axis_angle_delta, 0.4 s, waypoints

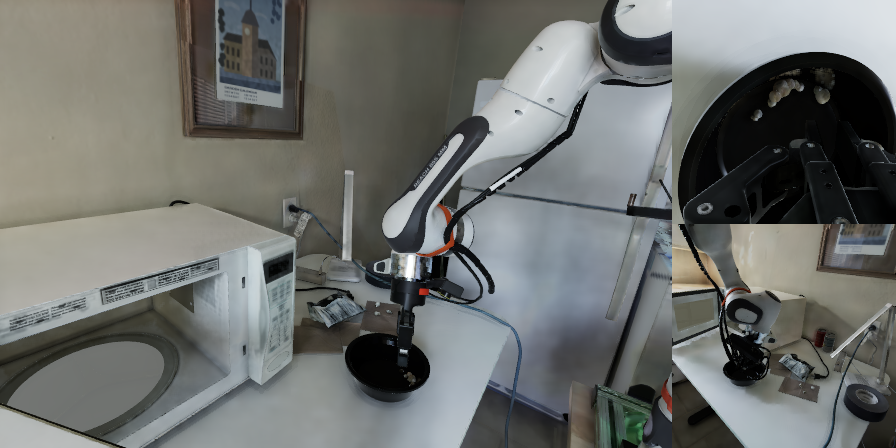R 422 1 68, -18 32 -93, -39 85 37, 19. Camera 197 563 522, 58 -77 -27, -79 -61 6

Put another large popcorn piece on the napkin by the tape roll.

position: -0.6 1.0 -1.8; rotation: 0.19 -0.79 0.58 1.8; gripper: 1.9
